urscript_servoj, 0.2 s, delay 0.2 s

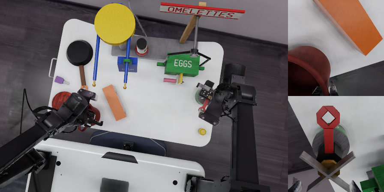R joints 0 103 81 -65 1 -161, 346 -312 154, 3 -2 -100, 33 94 0, 53. L joints -33 80 40 -35 12 -27, 197 130 99, 7 -31 -95, -15 -94 30, 7. Camera 262 -67 999, 5 1 -100, 16 -99 0
servoj([-0.0006, 1.8052, 1.4106, -1.1258, 0.0164, -2.8176]) # right
rq_move(102) # right
servoj([-0.5737, 1.3879, 0.6916, -0.6038, 0.2025, -0.4639]) # left
rq_move(235) # left

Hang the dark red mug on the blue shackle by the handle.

rq_move(105) # right
servoj([-0.3911, 1.4156, 0.6899, -0.5763, 0.5211, -0.8598]) # left
rq_move(255) # left
